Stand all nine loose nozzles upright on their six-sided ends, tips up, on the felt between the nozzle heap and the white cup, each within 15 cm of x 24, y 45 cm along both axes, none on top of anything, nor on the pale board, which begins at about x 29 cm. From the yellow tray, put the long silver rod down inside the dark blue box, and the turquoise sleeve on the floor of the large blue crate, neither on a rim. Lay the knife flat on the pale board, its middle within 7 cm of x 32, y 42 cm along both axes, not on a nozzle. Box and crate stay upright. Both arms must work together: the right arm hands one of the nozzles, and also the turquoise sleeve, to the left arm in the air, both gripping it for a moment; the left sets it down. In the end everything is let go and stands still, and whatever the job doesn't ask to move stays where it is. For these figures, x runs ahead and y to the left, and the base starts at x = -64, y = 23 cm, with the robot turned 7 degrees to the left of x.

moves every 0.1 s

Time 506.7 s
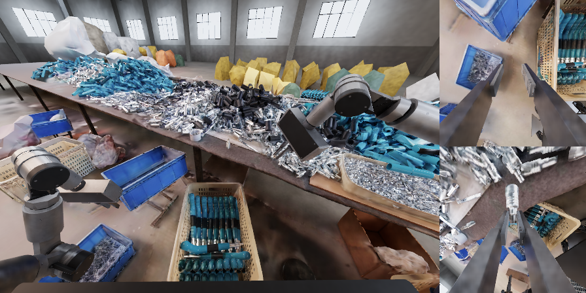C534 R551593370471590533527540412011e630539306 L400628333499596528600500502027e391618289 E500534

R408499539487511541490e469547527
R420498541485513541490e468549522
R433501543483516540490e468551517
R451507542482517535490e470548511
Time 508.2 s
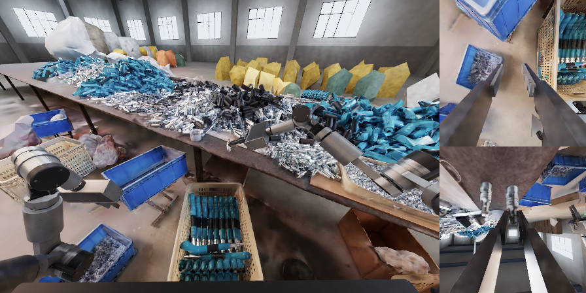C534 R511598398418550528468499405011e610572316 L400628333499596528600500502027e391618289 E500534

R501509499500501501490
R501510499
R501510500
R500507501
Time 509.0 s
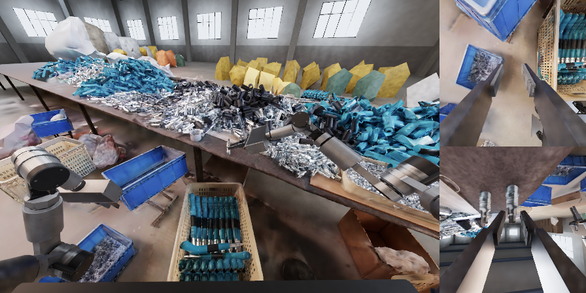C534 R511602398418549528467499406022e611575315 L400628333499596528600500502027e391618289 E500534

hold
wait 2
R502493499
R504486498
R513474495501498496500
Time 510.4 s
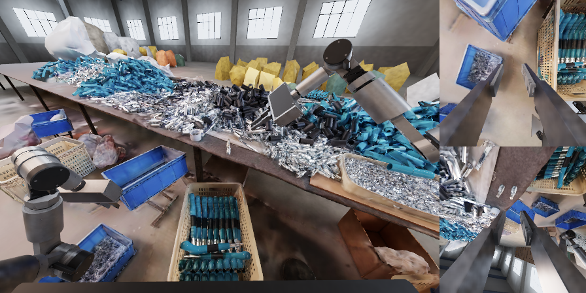C534 R533569387439575524494525403021e612542315 L400628333499596528600500502027e391618289 E500534

R506491496504495491500
R503497498502498495500
hold
hold
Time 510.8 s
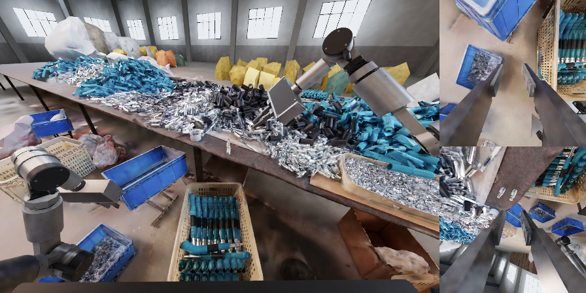C534 R534568387443579524499528404021e609538314 L400628333499596528600500502027e391618289 E500534

hold
R502502499500499498500e500500500
R508508495502497493500e503499499
R516515490505495487500e510499497
R526522487507493481500e514499496
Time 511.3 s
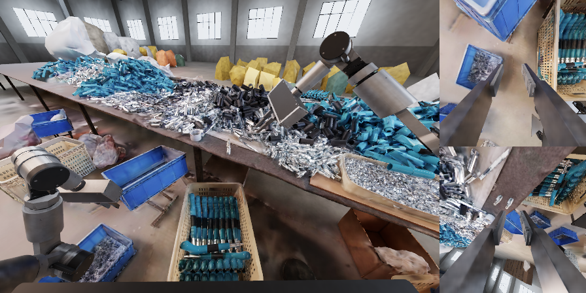C534 R539573384453585525509532406021e611538313 L400628333499596528600500502027e391618289 E500534

R534527483507490476500e515498495
R542531480507489473500e517497493
R548533477506488471500e520497492
R552532474505487469500e519496492
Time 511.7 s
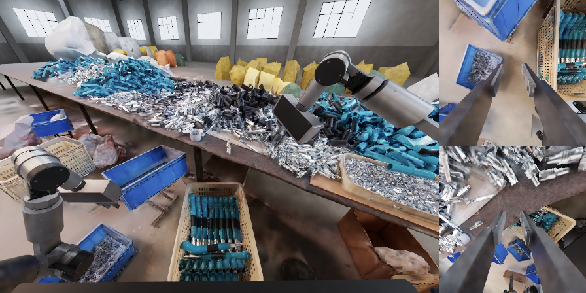C534 R558586375487595529539532414021e619536311 L400628333499596528600500502027e391618289 E500534

R554530473504486469500e519497491
R554527472502486471500e519497490
R554524472501488473500e519497490
R547519475500489477500e516498491
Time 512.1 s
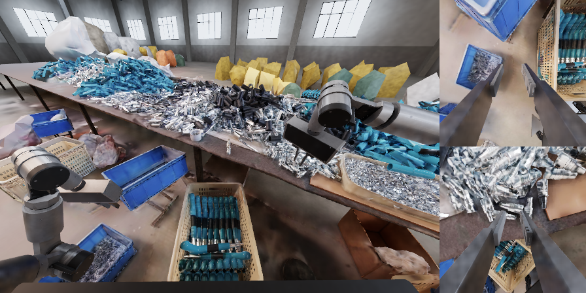C534 R579596365517593533563516424021e626535307 L400628333499596528600500502027e391618289 E500534

R539514479499491481500e512498492
R529510483499493486500e509498494
R516505490500496492500e506500496
R506502497e502500499
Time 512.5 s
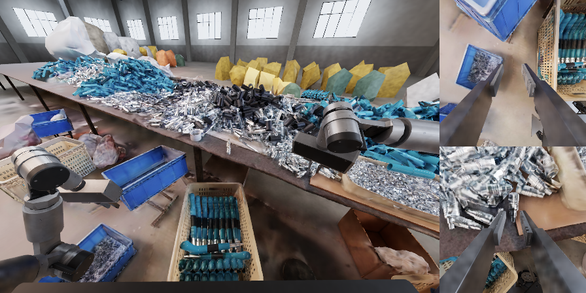C534 R592601358534587536573500432021e630534305 L400628333499596528600500502027e391618289 E500534

hold
hold
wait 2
R501503500502501503500
R501506501505501506500
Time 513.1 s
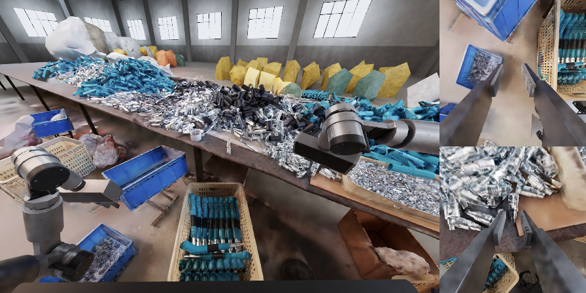C534 R592601358532587538572504431021e632535304 L400628333499596528600500502027e391618289 E500534

R501508501508501509500
R501510501510502511500
R502510501508501508500
R502510501506501506500
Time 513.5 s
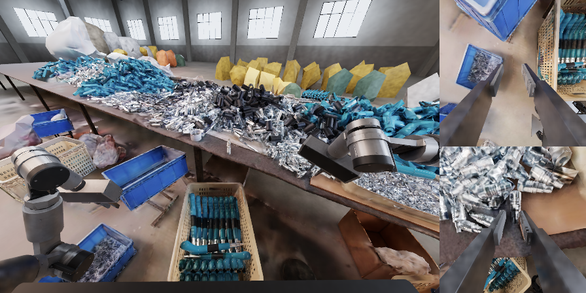C535 R593605359521585548569522431021e641538299 L400628333499596528600500502027e391618289 E500534

R501509501503501503500
R501509500
R500507500
R500504500
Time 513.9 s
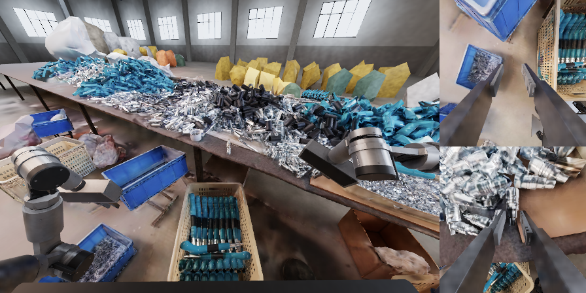C535 R593608359520584550568524431021e643540298 L400628333499596528600500502027e391618289 E500534

R500502500500500500479
R500501500500500500479
R500501500500500501489
R500500500500500501490
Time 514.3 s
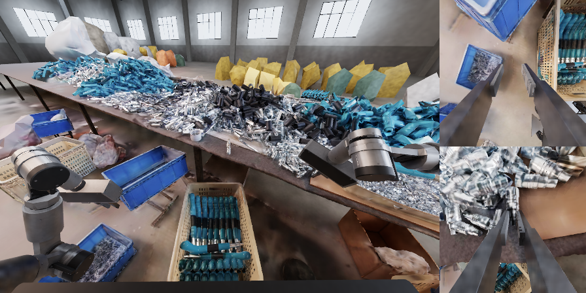C535 R593608359520584550568525431011e643540298 L400628333499596528600500502027e391618289 E500534

R500500500500500500490
R498488501
R497475502499500501490
R488467507498502507490
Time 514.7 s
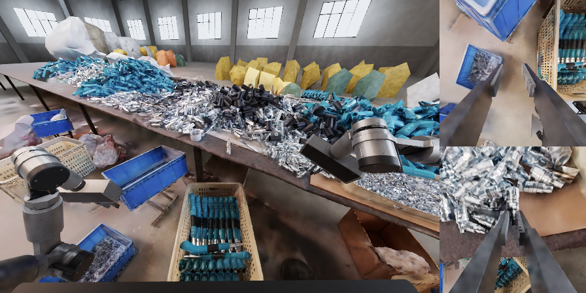C535 R592602359518586548567525430011e643538298 L400628333499596528600500501027e391618289 E500534

R480462513497504513490
R484474510497503512490
R491485506498502510490
R495493503499501506490
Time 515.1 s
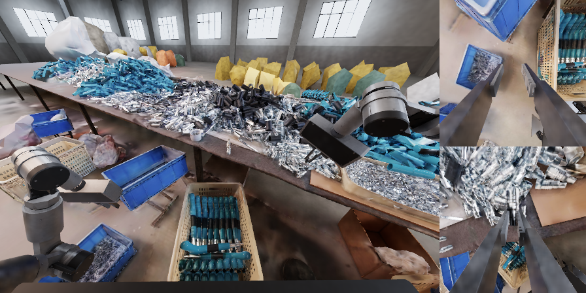C535 R586592363506590544560532427011e642535297 L400628333499596528600500502027e391618289 E500534

hold
hold
hold
R493502503500501503490e498502502
R473506511499504512490e493508509
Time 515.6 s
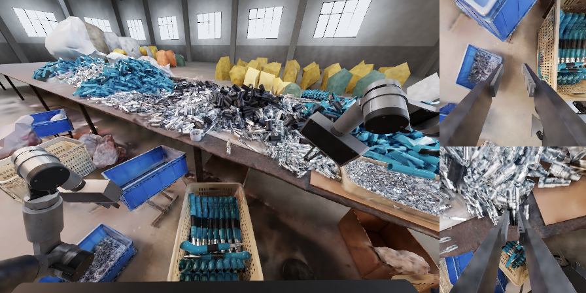C534 R583592364502590544556535425011e641536298 L400628333499596528600500501027e391618289 E500534

R448510522497508523490e487516516
R428511530495511532490e482524521
R417509536492515540490e479532523
R415505541489520544490e476538523
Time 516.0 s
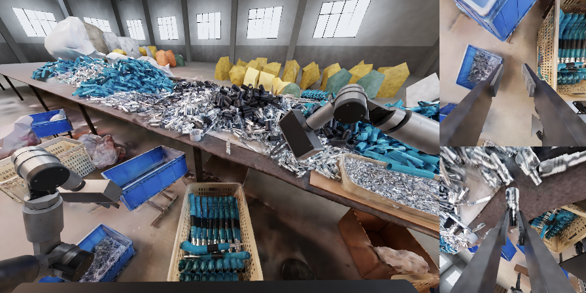C534 R552595378464585539516547413011e633547306 L400628333499596528600500501027e391618289 E500534

R421502545486522545490e473541521
R431501548484523545490e473544517
R449502547484523540490e475541512
R466505543485521534490e478536508
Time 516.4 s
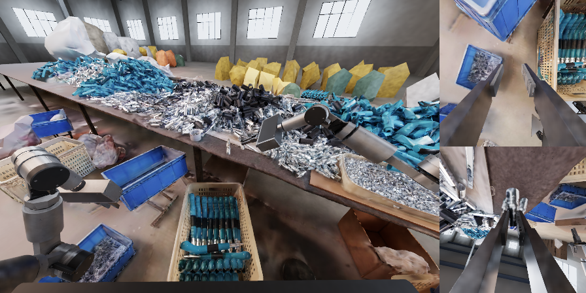C534 R525595398431560541462518409011e623563313 L400628333499596528600500502027e391618289 E500534

R481507534487517526490e484528504
R490505521492510515490e489517502
R497503508497504505490e496507501
hold
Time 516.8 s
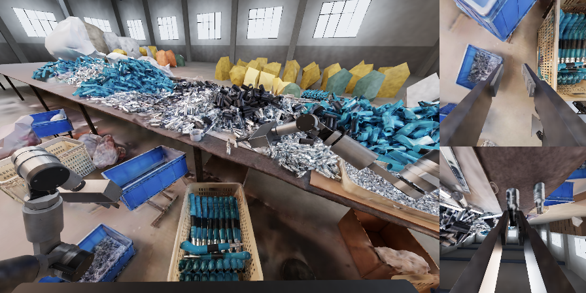C534 R521598406426551544448499415011e619570314 L400628333499596528600500502027e391618289 E500534

hold
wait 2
R500504499
R501507499
R502509499500499501490
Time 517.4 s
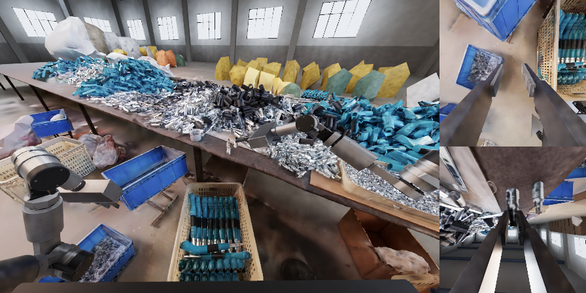C534 R521599405426550544449499414011e619571314 L400628333499596528600500502027e391618289 E500534

R502510499
R501511499
R500510500
R500507500
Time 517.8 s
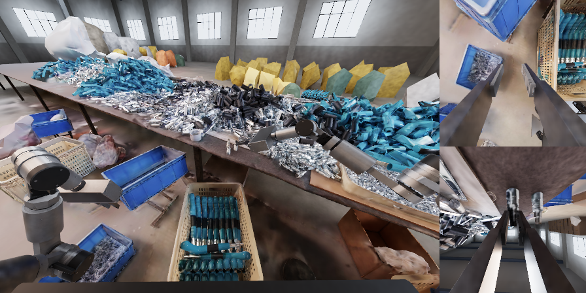C534 R521603405425550544449499414011e619573313 L400628333499596528600500502027e391618289 E500534

R500505500
R500502500500500500514
R500501500500500500514
R500500500500500500510
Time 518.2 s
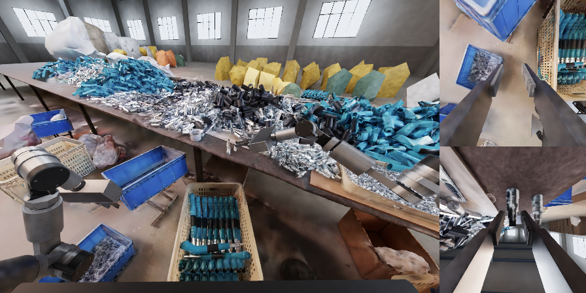C534 R521603405425550544449499414024e619574313 L400628333499596528600500502027e391618289 E500534

hold
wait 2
R502494499
R503487498
R511475492503498497500
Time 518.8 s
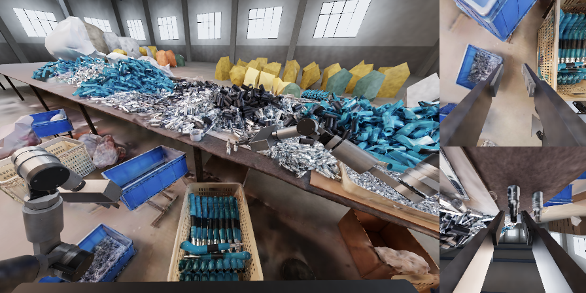C534 R523600404425550544449500414024e621572313 L400628333499596528600500502027e391618289 E500534

R518464487505496495500
R522464486508493492500
R523466484511490489500
R519472487511490489500
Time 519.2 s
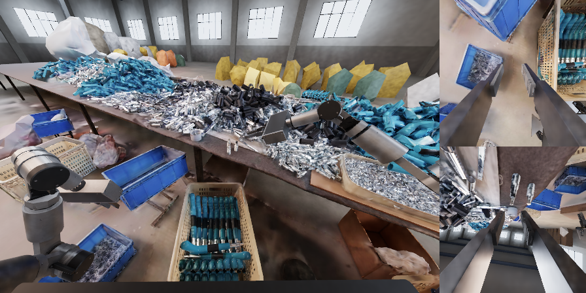C534 R532585398427554542461518410024e628563311 L400628333499596528600500501027e391618289 E500534

R515478490511490489500
R510485493508492491500
R506492496505494494500
R502496498503497497500
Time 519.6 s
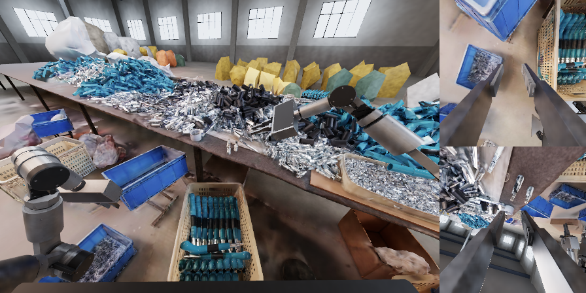C534 R535579396429557540474532409024e629558310 L400628333499596528600500502027e391618289 E500534

hold
hold
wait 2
R501501500501499499500e501500500
R501501499503498497500e501499499
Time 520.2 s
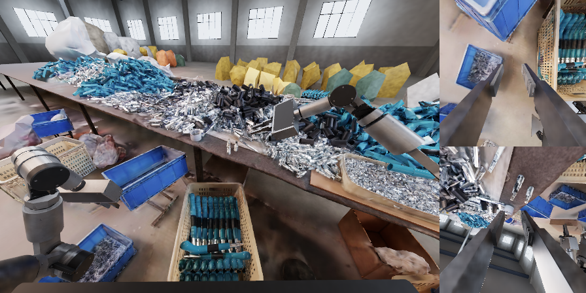C534 R535579395429558540475533409024e630557310 L400628333499596528600500502027e391618289 E500534

R502501497505496495500e502497499
R502502496507494493500e504495498
R504503495509493491500e505493497
R505503494511491489500e506492496
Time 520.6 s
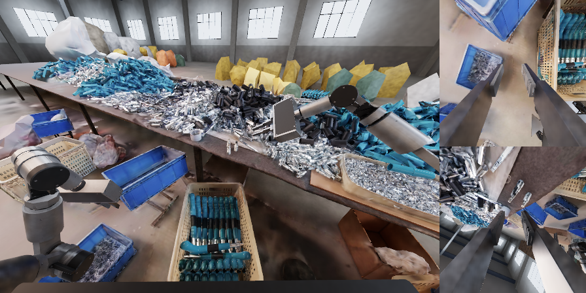C534 R536579393432561541489546412024e631555309 L400628333499596528600500502027e391618289 E500534

R506504493513489488500e506490495
R507505492514487486500e507489494
R509506491515486484500e507488494
R510507490515485483500e508487493
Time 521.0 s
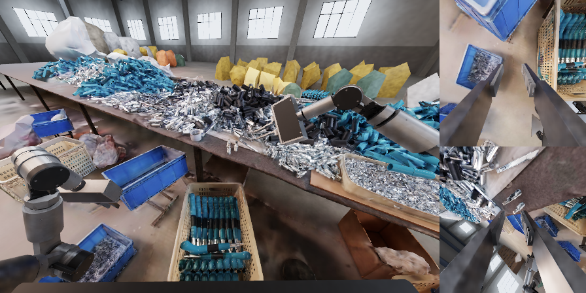C534 R540582390438566542519564426024e634550307 L400628333499596528600500502027e391618289 E500534

R512508490515484482500e508487493
R514508489516482482500e509487492
R516509489515481481500e509486490
R517510489515482481500e508486490
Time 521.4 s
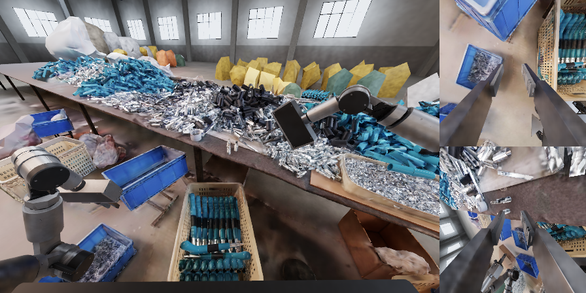C534 R546585385445572542555569453024e638544303 L400628333499596528600500502027e391618289 E500534

R517511488515481481500e509486489
R519512488513481480500e508486489
R521512488512481481500e508487489
R521512487512480481500e509487488
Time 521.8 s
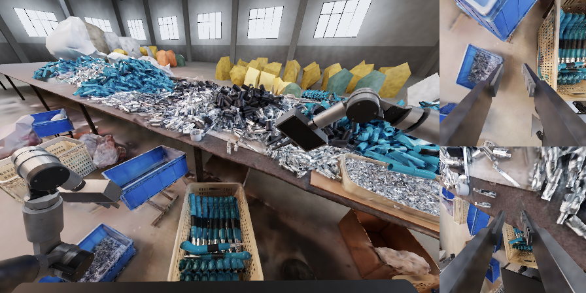C535 R554590380455578543583554488024e641538299 L400628333499596528600500502027e391618289 E500534

R522512487511481482500e508488488
R521511487509481482500e508489488
R522511488508482483500e507490489
R521511488507483484500e508491488
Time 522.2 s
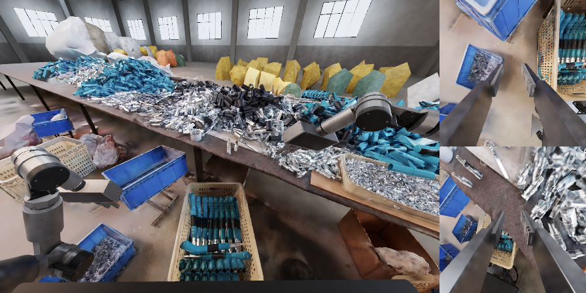C535 R563595375464583543593530520024e645533294 L400628333499596528600500502027e391618289 E500534

R521511488507484485500e507491488
R518510489506485487500e507492489
R516509490504486489500e506494490
R515507490503488490500e505495491
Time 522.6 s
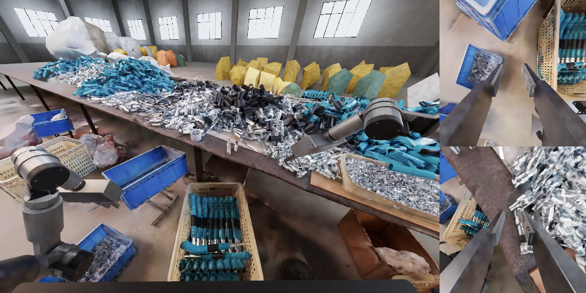C535 R571599370470585543590510543024e647530289 L400628333499596528600500502027e391618289 E500534

R513506492503491492500e504496492
R510505494502492494500e503497494
R507504495501494495500e502498496
R504502497501497497500e501499498
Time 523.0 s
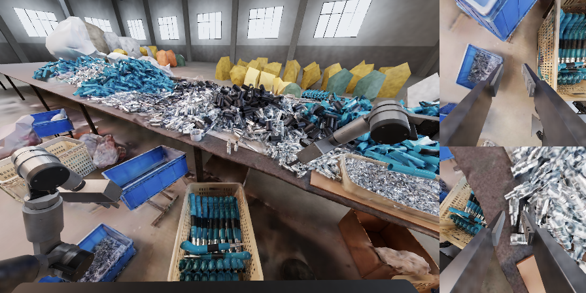C535 R574601367473587542585501552024e649528287 L400628333499596528600500502027e391618289 E500534

Re501500499
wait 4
R498502503
R496504505
R495506507500501501500
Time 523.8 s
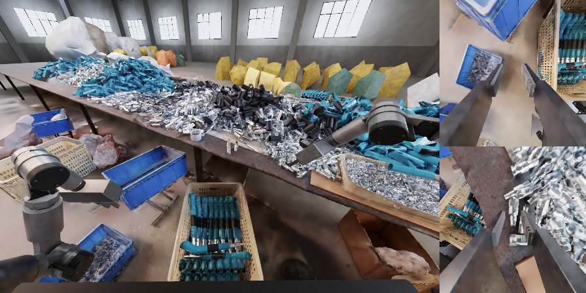C535 R574602368473586542585500553024e648528288 L400628333499596528600500502027e391618289 E500534

R494508508
R494509507
R495509506500501500500
R498509504
